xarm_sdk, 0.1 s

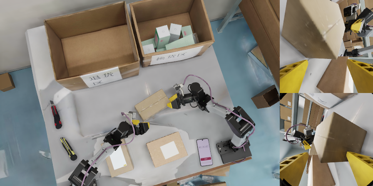R 346 -168 119, 9 95 -29, 37 -31 -88, 94. L 272 21 109, 20 -85 -48, -34 -53 78, 94. Camera 175 63 1568, 18 -5 -98, -27 -96 0
right.set_servo_cartesian([346.0, -167.9, 118.6, -108.5, -22.3, 1.6])
right.set_gripper_position(850)
left.set_servo_cartesian([271.9, 20.9, 109.1, 121.8, -23.1, -0.2])
left.set_gripper_position(850)

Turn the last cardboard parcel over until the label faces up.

right.set_servo_cartesian([349.7, -171.3, 115.6, -109.2, -22.4, 1.2])
left.set_servo_cartesian([272.1, 21.8, 105.4, 122.3, -23.0, 0.3])
